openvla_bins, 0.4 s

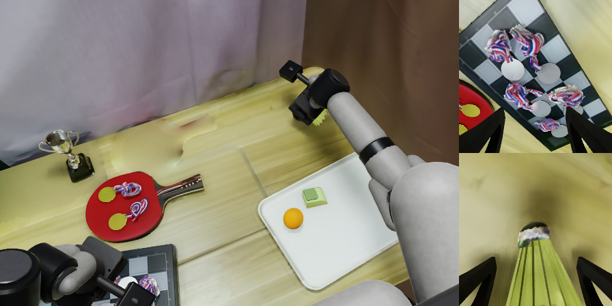R 200 -121 1030, -12 17 98, 67 -72 21, 74. L -212 225 653, -1 54 84, -45 75 -49, 57. Camera 825, 0 -54 -84

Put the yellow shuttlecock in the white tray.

128 128 128 128 128 128 164 128 128 128 128 128 128 164
